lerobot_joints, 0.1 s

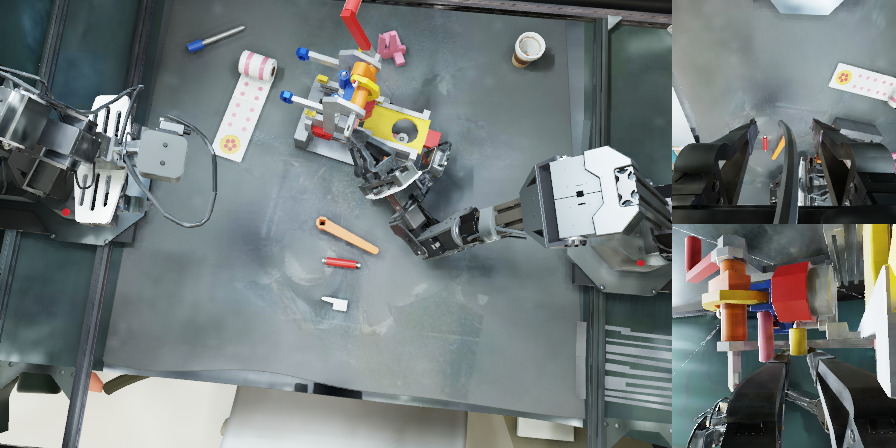R joints 8 39 29 -127 95 -97, 99 21 130, 71 64 30, 10 33 -94, 12. L joints -16 -40 31 4 86 -18, -37 284 245, 1 -23 -97, 100 1 0, 48. Camera -196 22 919, 19 1 -98, 9 -100 1
{"right_j1.pos": 7.7, "right_j2.pos": 39.2, "right_j3.pos": 28.8, "right_j4.pos": -126.9, "right_j5.pos": 95.1, "right_j6.pos": -97.3, "right_grip.pos": 21, "left_j1.pos": -15.9, "left_j2.pos": -39.8, "left_j3.pos": 30.7, "left_j4.pos": 4.2, "left_j5.pos": 85.8, "left_j6.pos": -17.6, "left_grip.pos": 81}

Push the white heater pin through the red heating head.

{"right_j1.pos": 6.9, "right_j2.pos": 40.5, "right_j3.pos": 28.2, "right_j4.pos": -126.6, "right_j5.pos": 97.0, "right_j6.pos": -96.6, "right_grip.pos": 14, "left_j1.pos": -15.9, "left_j2.pos": -39.8, "left_j3.pos": 30.7, "left_j4.pos": 4.2, "left_j5.pos": 85.8, "left_j6.pos": -17.6, "left_grip.pos": 81}
